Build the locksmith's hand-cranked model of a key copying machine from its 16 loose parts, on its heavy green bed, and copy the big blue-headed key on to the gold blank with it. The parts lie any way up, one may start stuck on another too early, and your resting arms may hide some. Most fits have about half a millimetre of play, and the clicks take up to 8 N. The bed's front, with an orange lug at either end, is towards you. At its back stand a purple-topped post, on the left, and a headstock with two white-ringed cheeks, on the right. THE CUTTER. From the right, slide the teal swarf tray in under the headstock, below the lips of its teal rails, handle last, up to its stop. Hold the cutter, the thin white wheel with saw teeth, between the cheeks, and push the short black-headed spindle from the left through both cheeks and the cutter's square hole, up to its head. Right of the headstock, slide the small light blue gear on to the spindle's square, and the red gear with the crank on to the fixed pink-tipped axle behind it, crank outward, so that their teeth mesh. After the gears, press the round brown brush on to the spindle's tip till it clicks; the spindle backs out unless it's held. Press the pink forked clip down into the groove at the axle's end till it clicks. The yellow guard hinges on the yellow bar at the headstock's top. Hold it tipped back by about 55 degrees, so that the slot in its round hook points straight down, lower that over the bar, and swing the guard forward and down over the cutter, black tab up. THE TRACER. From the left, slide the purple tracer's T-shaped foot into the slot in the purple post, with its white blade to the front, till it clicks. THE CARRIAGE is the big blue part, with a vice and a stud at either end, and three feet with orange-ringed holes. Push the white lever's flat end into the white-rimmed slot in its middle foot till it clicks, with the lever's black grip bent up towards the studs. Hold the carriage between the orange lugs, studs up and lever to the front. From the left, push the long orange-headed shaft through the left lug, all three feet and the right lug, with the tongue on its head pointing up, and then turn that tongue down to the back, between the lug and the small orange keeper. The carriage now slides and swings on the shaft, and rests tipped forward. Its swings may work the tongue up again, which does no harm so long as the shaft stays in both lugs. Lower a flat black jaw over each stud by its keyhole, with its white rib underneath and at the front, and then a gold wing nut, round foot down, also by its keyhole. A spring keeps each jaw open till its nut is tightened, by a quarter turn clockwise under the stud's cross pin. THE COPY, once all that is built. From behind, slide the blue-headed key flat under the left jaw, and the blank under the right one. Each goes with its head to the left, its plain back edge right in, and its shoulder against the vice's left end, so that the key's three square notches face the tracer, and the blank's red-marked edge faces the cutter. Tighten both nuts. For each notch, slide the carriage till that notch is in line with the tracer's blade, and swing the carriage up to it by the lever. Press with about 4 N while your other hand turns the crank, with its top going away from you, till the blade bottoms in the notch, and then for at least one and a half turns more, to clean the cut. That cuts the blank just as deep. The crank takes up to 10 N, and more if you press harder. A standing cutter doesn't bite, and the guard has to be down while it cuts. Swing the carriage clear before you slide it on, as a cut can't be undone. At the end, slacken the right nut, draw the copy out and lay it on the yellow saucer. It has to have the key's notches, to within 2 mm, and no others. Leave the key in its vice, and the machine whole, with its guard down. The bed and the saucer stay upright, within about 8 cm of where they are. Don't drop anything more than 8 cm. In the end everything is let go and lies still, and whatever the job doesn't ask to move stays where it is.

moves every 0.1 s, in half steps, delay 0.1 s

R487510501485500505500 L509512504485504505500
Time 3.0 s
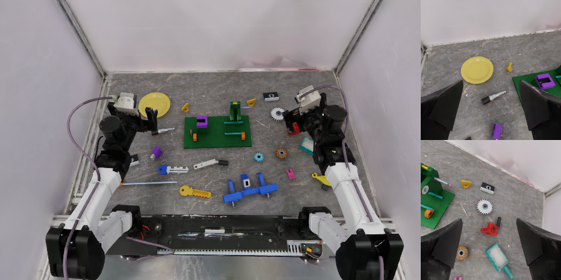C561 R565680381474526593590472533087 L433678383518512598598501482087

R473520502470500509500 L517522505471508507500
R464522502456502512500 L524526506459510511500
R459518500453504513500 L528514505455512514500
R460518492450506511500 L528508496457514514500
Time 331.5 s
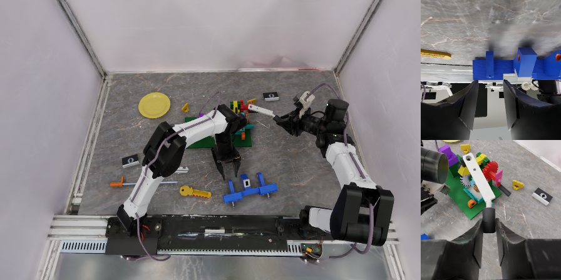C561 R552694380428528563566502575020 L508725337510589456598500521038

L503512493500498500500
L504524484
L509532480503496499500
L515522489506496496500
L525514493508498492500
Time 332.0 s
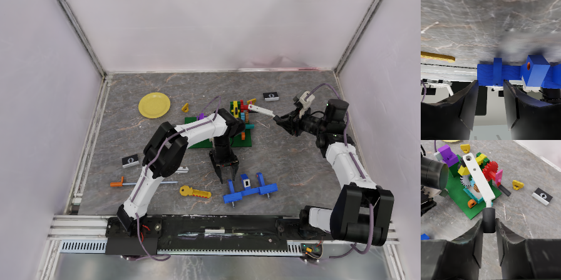C561 R552694380428528563566502575020 L505730334506588453598505521038

L527504498509498489500
L523504497508498491500
L519502495506498492500
L521498496507498490500
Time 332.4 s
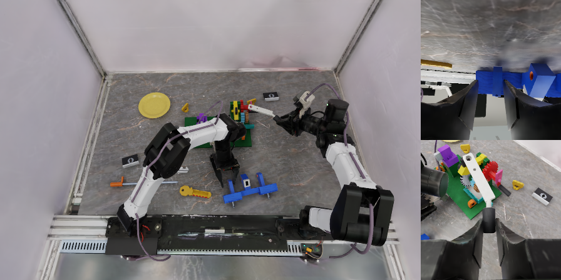C561 R552694380428528563566502575020 L506733332506588453597505522038

L523496497507498490500
L522498494507498490500
L523492497507500490500
L522488499507500490500
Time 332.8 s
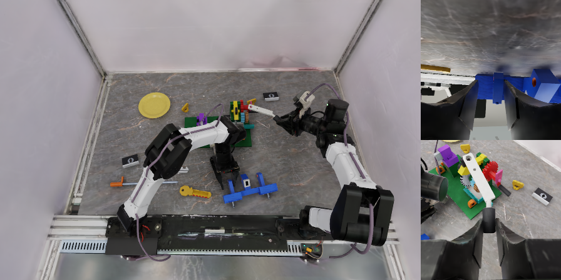C561 R552694380428528563566502575020 L506736331506588453597505522038

L521484502507498490500
L520484504507498490500
L518484503507498490500
L520482504507498490500
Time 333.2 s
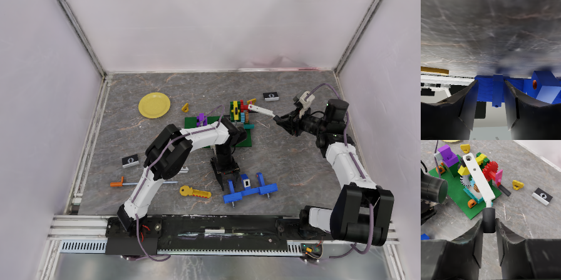C561 R552694380428528563566502575020 L507736330506588454597505522038

L518482503507500490500
L514482504504500491500
L508488501
L504496502
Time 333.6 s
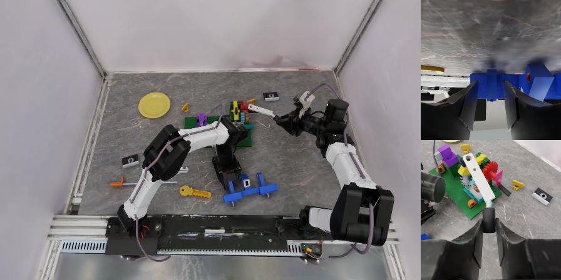C561 R552694380428528563566502575020 L509734331509590457598500522038

hold
hold
hold
L497502501499500502462
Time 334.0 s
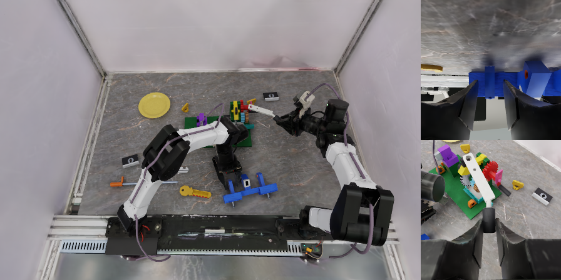C561 R552694380428528563566502575020 L509734331510589456598499522038

L497502501499500502462
L497502501499500502474
L499502502499500502488
L499502502499500502488
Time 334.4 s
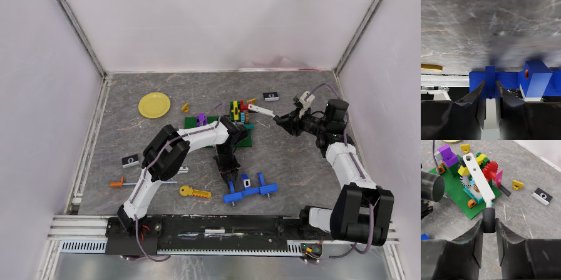C561 R552694380428528563566502575020 L509734330510589456598499522012

L499502502499500502488
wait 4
L497478503
L491452505497498501490
L494426515500496500490
L500406522503494497490
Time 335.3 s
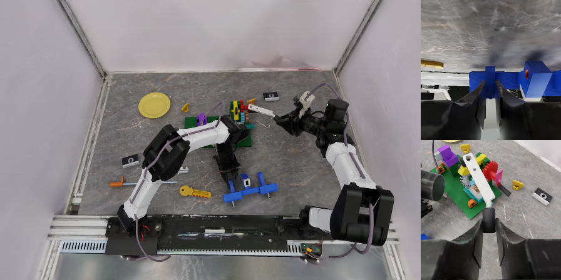C561 R552694380428528563566502575020 L509732331509589456598501522012

L501410524506492496490
L499404532509488493490
L500398535512484492490
L504386543515480489490
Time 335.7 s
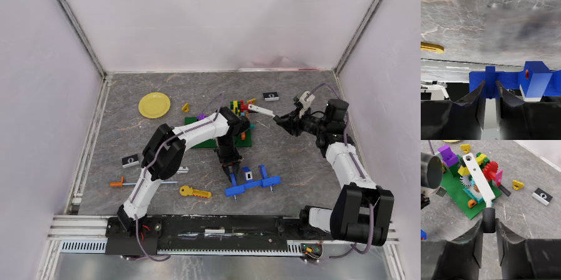C561 R552694380428528563566502575020 L510723334510590457597501525012

L505402535515482489490
L500400537516478487490
L493402538515474489490
L493398547518472488490
